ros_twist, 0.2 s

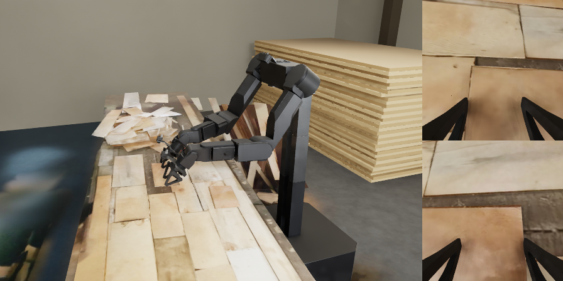R 616 -37 39, 66 -3 -75, -15 -98 -9, 78. L 649 169 48, 67 -15 -73, -14 -99 8, 63. Camera 997 1682 798, -33 -88 -34, -94 35 0

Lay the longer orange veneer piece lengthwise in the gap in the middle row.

right_twist: {linear: {x: 0.105, y: -0.010, z: -0.031}, angular: {x: -0.01, y: -0.02, z: 0.06}}
right_gripper: {position: 0.077}
left_twist: {linear: {x: 0.100, y: -0.008, z: -0.028}, angular: {x: 0.00, y: -0.02, z: 0.04}}
left_gripper: {position: 0.062}
